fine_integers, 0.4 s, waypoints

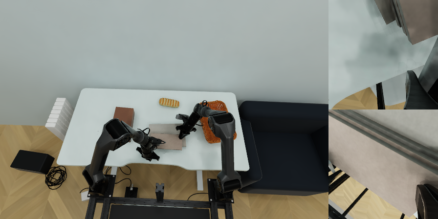R 298 -108 76, -41 41 -82, 21 -83 -52, 0. L 166 79 40, -10 -6 -99, -40 -91 9, 14. Camera -159 -10 1138, 52 1 -85, 4 -100 1
29813,-10773,7560,-25628,-4313,4828,0,16557,7858,4030,29931,-6374,-1255,1359

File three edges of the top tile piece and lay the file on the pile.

30232,-10713,7182,-25843,-4194,4544,0,16240,-1971,4405,29995,-6202,-1348,637
